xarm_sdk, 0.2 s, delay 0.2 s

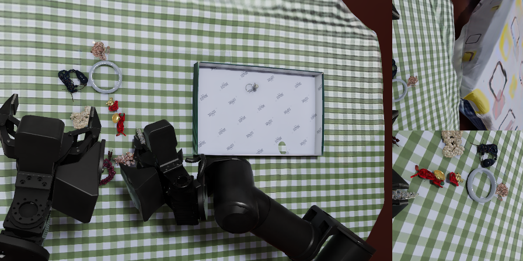R 301 56 28, 51 20 -84, 37 -93 0, 12. L 367 229 230, 81 -12 -57, -15 -99 -1, 105. Camera 300 204 867, 3 -31 -95, 0 -95 31
right.set_servo_cartesian([301.0, 56.4, 28.0, -179.7, -33.1, 21.4])
right.set_gripper_position(101)
left.set_servo_cartesian([366.9, 229.2, 229.6, -179.1, -55.4, -9.4])
left.set_gripper_position(850)

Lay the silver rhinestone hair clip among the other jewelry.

right.set_servo_cartesian([300.4, 55.2, 21.7, -179.6, -33.1, 21.5])
right.set_gripper_position(223)
